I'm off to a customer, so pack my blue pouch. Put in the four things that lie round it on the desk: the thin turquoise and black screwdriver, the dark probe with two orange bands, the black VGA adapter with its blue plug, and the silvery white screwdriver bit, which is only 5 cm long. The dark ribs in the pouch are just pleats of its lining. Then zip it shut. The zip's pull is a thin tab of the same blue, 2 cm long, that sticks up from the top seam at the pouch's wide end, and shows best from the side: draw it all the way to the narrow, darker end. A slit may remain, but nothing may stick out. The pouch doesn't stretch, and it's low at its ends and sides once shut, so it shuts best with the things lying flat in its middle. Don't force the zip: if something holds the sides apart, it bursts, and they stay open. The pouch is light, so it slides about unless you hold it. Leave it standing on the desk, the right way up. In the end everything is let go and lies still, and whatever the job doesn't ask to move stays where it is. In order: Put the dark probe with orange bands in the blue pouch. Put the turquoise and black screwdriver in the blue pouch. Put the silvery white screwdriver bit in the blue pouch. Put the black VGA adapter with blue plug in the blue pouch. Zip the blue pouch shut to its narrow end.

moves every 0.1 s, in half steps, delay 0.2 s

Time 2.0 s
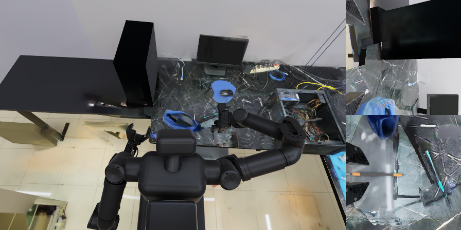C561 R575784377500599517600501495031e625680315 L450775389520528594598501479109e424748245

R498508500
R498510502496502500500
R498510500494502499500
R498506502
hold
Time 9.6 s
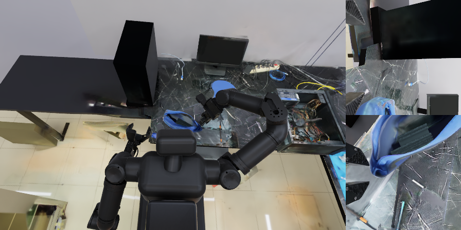C561 R555772386493599510586500551029e609667335 L450775389520528594598501479109e424748245

R560526482500532500500
R560526484498532500500
R560528484498530500500
R560528486500530500500
R552524486500528500500
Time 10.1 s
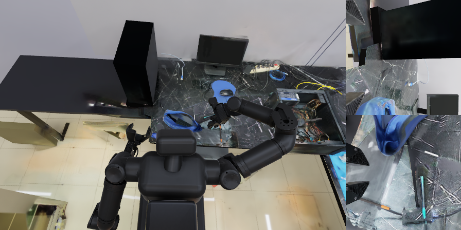C561 R570779383497599512597500526029e618674326 L450775389520528594598501479109e424748245

R533514490500518502500
R527512493500514502500
R529512495500514500500
R527512495500512498500
R523508494500510500500
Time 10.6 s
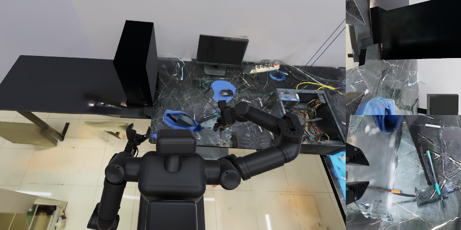C561 R580783380498599512600501508029e624679318 L450775389520528594598501479109e424748245

R519508494498510500500
R519506496500508500500
R514504500500506500500
R512504497500506500500
R512504499500506500500
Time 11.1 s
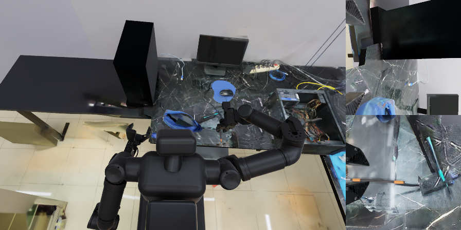C561 R585785379499599512600501500029e626681315 L450775389520528594598501479109e424748245

R512506497500506500500
R512504497500506500500
R510502499
R506500501
hold
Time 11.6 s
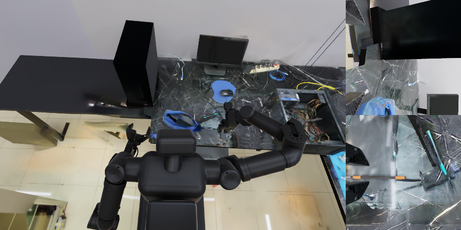C561 R587787378500599512600501496029e626683313 L450775389520528594598501479109e424748245

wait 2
R506520503500502498495
R508540505500502498495
R508558501
R510564499
R510558497
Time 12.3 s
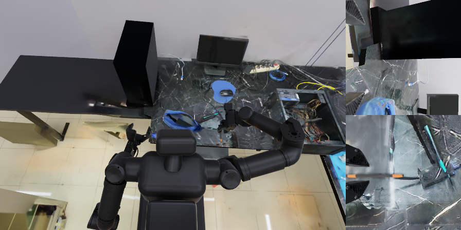C561 R588791380500599513600500495026e626683315 L450775389520528594598501479109e424748245

R506548497
R504534498
R502526498
R502514500498500500475
R500504498498500500475
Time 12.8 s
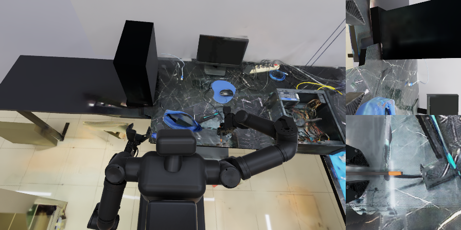C561 R589802380500599513600500495025e624685320 L450775389520528594598501479109e424748245

R500502498500500500484
R500502498500500500494
R500502498500500500494
R500502498500500500494
R498476498
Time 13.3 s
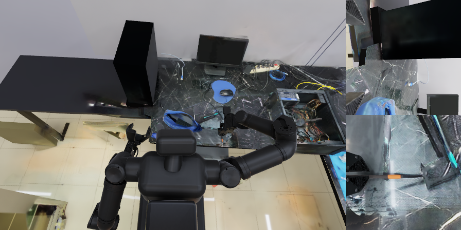C561 R590804381501599512600500495007e624685321 L450775389520528594598501479109e424748245

R498452498
R481436510502492500494
R466432516502482500494
R454438519502474500494
R449444523504470500494
R445448520502470500494
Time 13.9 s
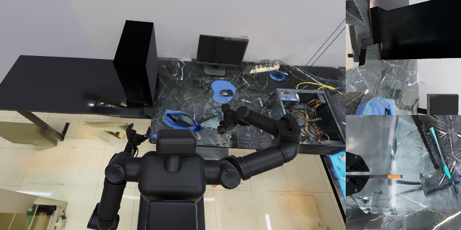C561 R586792380500599511600500503007e624682320 L450775389520528594598501479109e424748245

R446448518502470500494
R446448518502470500494
R448448518502470498494
R445450520502470498494
R445450522502470500494
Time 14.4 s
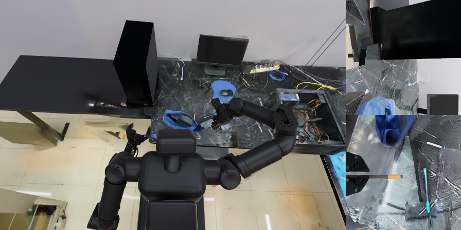C561 R572780383496599510596500529007e618674326 L450775389520528594598501479109e424748245

R443454522502470500494
R443458522504470500494
R437464521502468500494
R435468521502468500494
R432476519502468498494
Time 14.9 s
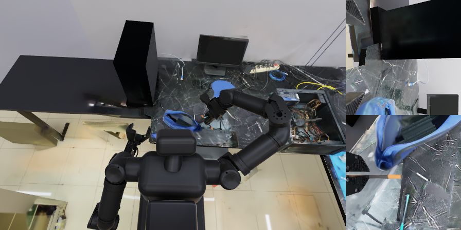C561 R558770387493599509584501554007e609667335 L450775389520528594598501479109e424748245

R432484517500470500494
R428490516500470500494
R430496518500470500494
R428500516500470500494
R436502515500474500494
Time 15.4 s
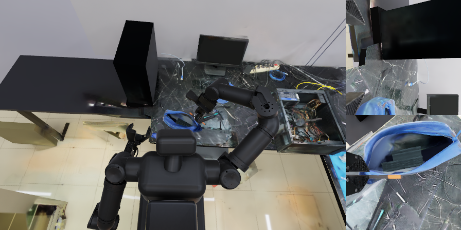C561 R540765391491599507566500575007e597664344 L450775389520528594598501479109e424748245

R457500507500484500494
R465500506500488500494
R467500508500486500494
R467500508500486500494
R473500507500490500494
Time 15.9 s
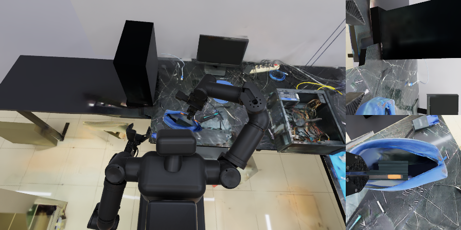C561 R528765394490599506551500586007e588664350 L450775389520528594598501479109e424748245

R477500506500492500494
R481500504502494500494
R486500502502494500494
R492500501
R490500501
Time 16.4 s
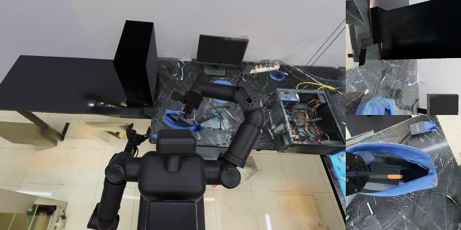C561 R523766395490599505544500590007e583664352 L450775389520528594598501479109e424748245

R488500503500496500494
R486500502500494500494
R488498503
R492498503
R496498504
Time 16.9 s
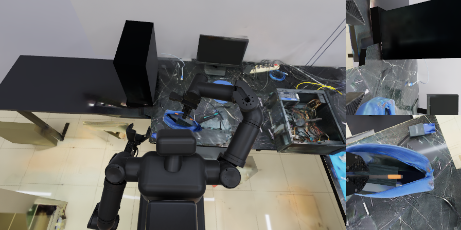C561 R520766395490599505541500591007e581665353 L450775389520528594598501479109e424748245

hold
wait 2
R495516493500498502494
R491532487500496502494
R496552485
R501562492
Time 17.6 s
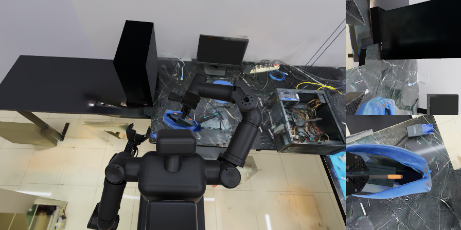C561 R519767395489599505540500592007e581666354 L450775389520528594598501479109e424748245

R503568494498502500494
R501568494498504500494
R502560496498510500494
R502554496498514500494
R502542498498512500494
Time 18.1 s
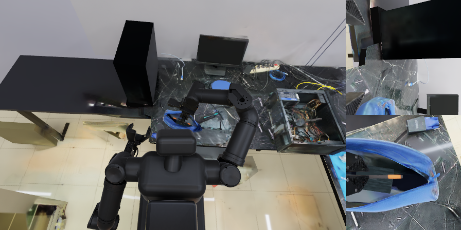C561 R518782394488599505541500591007e580674357 L450775389520528594598501479109e424748245

R502534496498510500494
R502516498500506500514
R502506498500502500509
R500500500500500500506
R502502500
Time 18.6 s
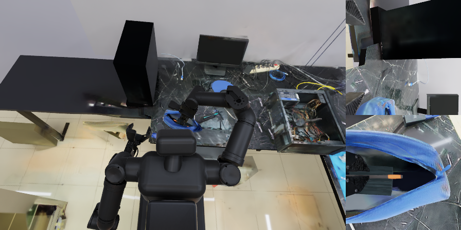C561 R518790394489599505548501587011e580679358 L450775389520528594598501479109e424748245

R502476500500492500500
R502450500500482500500
R499410506502484500500
R497388506504490500500
R507396513504492500515
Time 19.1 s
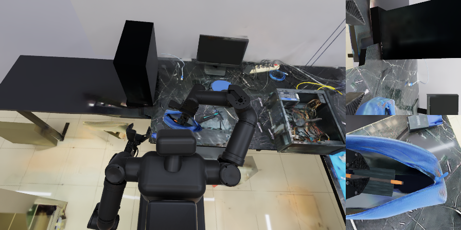C561 R519784393489599503542502591015e581675357 L450775389520528594598501479109e424748245

R519414514502492500515
R542450523502488500511
R557476530504482500505
R565496527500480500500
R566502525500480500500
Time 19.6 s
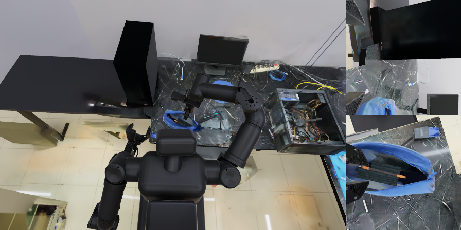C561 R524765397488599503532501595028e585665351 L450775389520528594598501479109e424748245

R568510526500482500500
R568514526500482500500
R566522525500482498500
R564526525500482498500
R564530525500482500500
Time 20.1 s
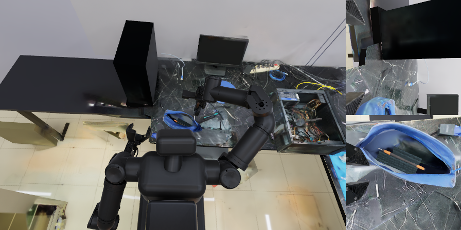C561 R540766404487599501513500599029e596666346 L450775389520528594598501479109e424748245

R566532525500482500500
R566536523498482500500
R564536523498482500500
R566536523498482500500
R564534523498482500500
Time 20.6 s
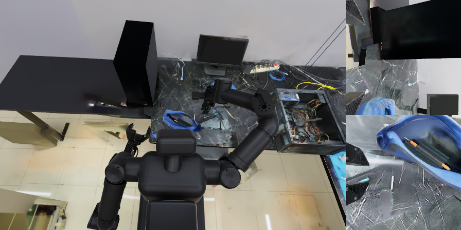C561 R555774411487599499494500600029e601671344 L450775389520528594598501479109e424748245

R564534525500484500500
R560532523500484498500
R541524513498490498500
R531518509498494500500
R529516511500490500500
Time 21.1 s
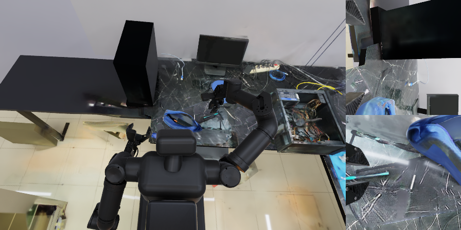C561 R569781417488599497477500597029e604677344 L450775389520528594598501479109e424748245

R531516511500492500500
R525514509500494500500
R519512506500494498500
R515510506
R512508503498496500500
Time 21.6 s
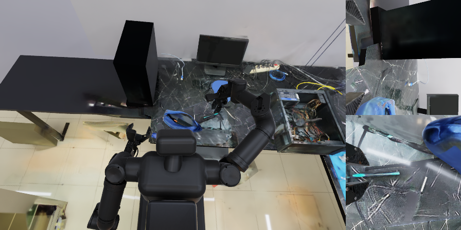C561 R576784420487599496471500596029e603682346 L450775389520528594598501479109e424748245

R508506501
R508504503
R508502505500498498500
R510504505500496498500
R508506505
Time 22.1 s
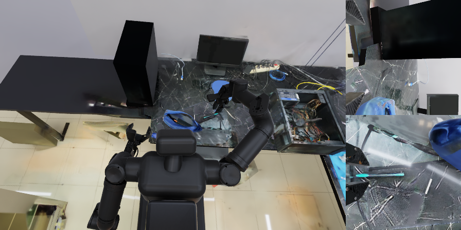C561 R578786421488599495468500595029e603684346 L450775389520528594598501479109e424748245

R506504503
hold
hold
hold
hold
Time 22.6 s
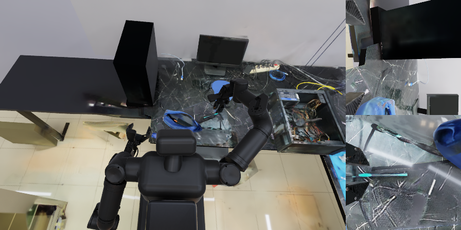C561 R580787421488599495467501594029e602685347 L450775389520528594598501479109e424748245

R498520500502498500494
R496540498502498500494
R495558493
R497564494
R499558492
R499546492
R498532496
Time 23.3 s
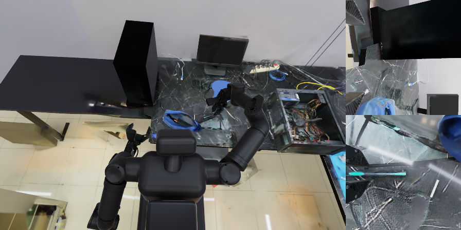C561 R578797421488599496466499594024e600690349 L450775389520528594598501479109e424748245

R500524496
R502514498500500500476
R502506498500500500476
R502502500500500500484
R500500500500500500492
